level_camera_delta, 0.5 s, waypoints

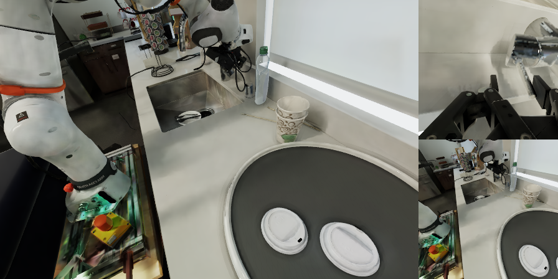R 87 320 878, 16 79 59, -64 -37 67, 45. Camera 435, -10 67 73, 99 15 0

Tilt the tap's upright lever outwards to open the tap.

R508498490500501500499
